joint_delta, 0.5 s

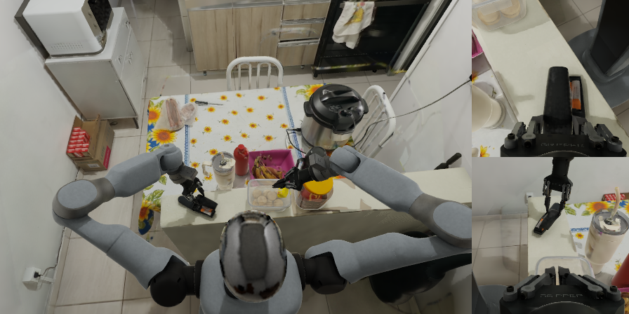R joints -80 -32 37 121 80 -5 -50, 339 -134 204, 7 74 -67, 100 -9 0, 5. L joints 119 40 -66 -107 -42 3 61, 371 172 56, -17 -29 -94, -86 50 0, 43. Camera -128 30 1229, 51 -2 -86, -7 -100 -2

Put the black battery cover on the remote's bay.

R500500500500500500500499 L482473515462515513495488
